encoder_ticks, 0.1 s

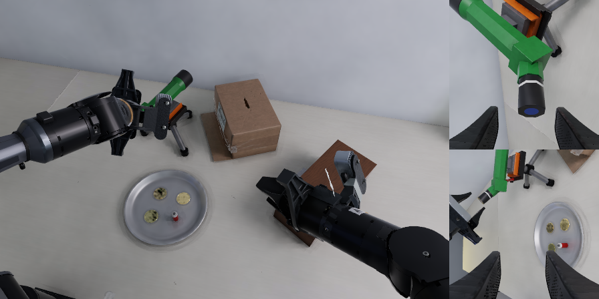R joints 13 66 -40 73 35 -13, 255 -79 255, 47 76 -45, -2 -50 -87, 36. L joints -27 88 -64 47 49 31, 389 245 223, 66 31 -68, -71 0 -70, 46. Camera 1 -67 688, 58 15 -80, 25 -97 0
2197,2797,1594,2882,2450,1902,36,1735,3055,1319,2585,2604,2402,46

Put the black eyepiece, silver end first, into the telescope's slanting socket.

2197,2797,1594,2882,2450,1902,36,1705,3017,1310,2557,2669,2425,46
